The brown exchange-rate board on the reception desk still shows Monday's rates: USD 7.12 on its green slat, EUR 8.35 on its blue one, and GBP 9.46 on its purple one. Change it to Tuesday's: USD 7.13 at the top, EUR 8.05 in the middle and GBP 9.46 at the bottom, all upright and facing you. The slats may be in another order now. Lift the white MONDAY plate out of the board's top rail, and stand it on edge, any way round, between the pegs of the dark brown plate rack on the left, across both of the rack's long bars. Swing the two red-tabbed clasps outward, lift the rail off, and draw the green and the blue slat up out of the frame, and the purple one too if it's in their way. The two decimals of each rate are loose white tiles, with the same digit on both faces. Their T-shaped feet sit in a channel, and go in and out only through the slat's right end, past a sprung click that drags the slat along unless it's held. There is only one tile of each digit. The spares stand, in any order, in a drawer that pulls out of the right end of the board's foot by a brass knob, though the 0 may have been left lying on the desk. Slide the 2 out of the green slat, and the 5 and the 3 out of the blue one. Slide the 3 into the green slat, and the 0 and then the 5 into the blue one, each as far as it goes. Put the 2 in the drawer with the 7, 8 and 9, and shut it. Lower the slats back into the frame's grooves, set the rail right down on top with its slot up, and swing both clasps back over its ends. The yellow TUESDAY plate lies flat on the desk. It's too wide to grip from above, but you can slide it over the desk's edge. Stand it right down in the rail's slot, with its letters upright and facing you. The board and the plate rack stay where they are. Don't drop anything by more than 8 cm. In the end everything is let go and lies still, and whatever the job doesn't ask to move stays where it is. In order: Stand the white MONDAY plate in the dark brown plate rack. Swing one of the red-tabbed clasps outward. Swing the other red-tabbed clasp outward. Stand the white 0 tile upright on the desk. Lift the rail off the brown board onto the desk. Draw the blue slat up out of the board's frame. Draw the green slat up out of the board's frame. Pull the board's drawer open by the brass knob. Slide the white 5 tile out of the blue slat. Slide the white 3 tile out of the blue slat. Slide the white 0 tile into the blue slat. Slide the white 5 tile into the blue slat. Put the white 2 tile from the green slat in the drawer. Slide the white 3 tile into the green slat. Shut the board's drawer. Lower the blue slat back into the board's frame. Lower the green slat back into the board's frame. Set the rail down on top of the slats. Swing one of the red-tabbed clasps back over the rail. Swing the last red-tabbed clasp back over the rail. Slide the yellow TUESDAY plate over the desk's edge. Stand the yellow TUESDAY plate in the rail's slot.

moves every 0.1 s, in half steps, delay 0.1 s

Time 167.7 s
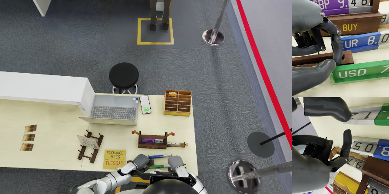C561 R543829304492599507506493600020e599780231 L511831303545589490461510409000e431771260

R510530503 L498504498
R504528500e487502493 L498504498
R500516500500500500493e485502491 L498504498
R496506498500500502493 L496504498
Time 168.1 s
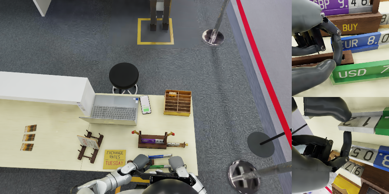C561 R544834304493599508506492600020e598780231 L511831303545589490461510409000e431771260

R498500500500500502491 L496504498
R498500500500500500493 L498504498
R500500500500500500491 L498504498
R502500500500500500495 L498504498
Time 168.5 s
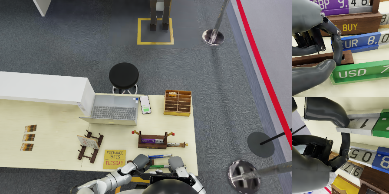C561 R544835304492599508507492600008e597780231 L511831303545589490461510409000e431771260

R510500501 L498504498
R516500501 L496504498
R524502502 L496504498
R528502501 L498504498
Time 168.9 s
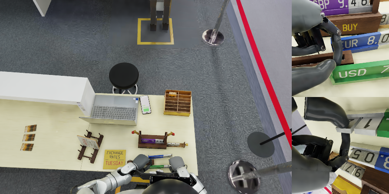C561 R545834304492599508506493600006e598780230 L511831303545589490461510409000e431771260

R528500501 L498504498
R526500500 L498504498
R526500500 L498504498
R526500500 L498502498
